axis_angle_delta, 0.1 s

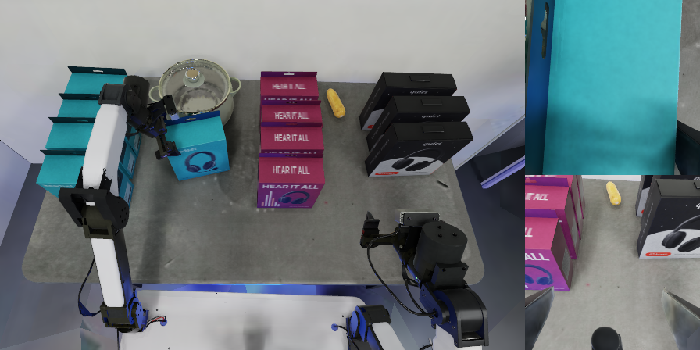R 214 -294 316, 79 2 -61, 3 -100 0, 88. L 467 239 171, 12 -36 -92, -93 -37 2, 82. Camera -9 -2 945, 44 -2 -90, 3 -100 4

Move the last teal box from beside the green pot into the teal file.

right position: 0.0 0.0 0.0; gripper: 8.8
left position: -0.2 -0.1 1.0; rotation: -0.71 0.04 -0.70 0.8; gripper: 4.2
